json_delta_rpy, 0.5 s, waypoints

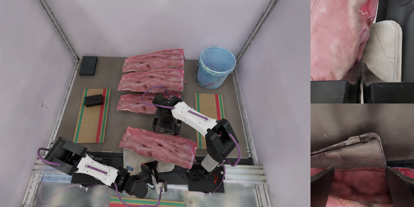R 184 -83 89, -1 5 -100, -21 -98 -5, 91. L 22 -48 81, 55 -75 -37, -70 -17 -69, 0. Camera -110 -48 968, 47 2 -88, 4 -100 0

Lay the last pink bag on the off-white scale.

{"right": {"position": {"x": 19.6, "y": 12.6, "z": -8.4}, "rotation": {"roll": 1.7, "pitch": -1.4, "yaw": -0.5}}, "left": {"position": {"x": 8.2, "y": 8.8, "z": -11.1}, "rotation": {"roll": 1.5, "pitch": -0.4, "yaw": 1.1}}}
